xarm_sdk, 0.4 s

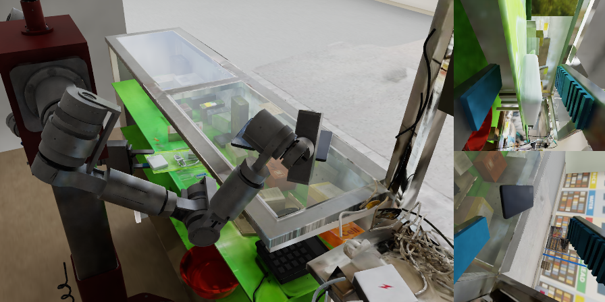R 511 -364 354, 64 64 -43, 31 29 90, 73. L 283 256 8, 91 -41 0, 0 0 100, 50. Camera -28 -1008 841, 38 76 -53, 90 -44 0
right.set_servo_cartesian([511.4, -363.5, 353.7, 115.2, -0.6, 134.7])
right.set_gripper_position(839)
left.set_servo_cartesian([282.7, 256.3, 8.4, 89.8, -0.2, 65.6])
left.set_gripper_position(579)

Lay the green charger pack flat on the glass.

right.set_servo_cartesian([511.7, -365.7, 353.6, 115.3, -0.6, 134.4])
right.set_gripper_position(845)
left.set_servo_cartesian([282.3, 256.4, 8.4, 89.8, -0.2, 65.6])
left.set_gripper_position(108)
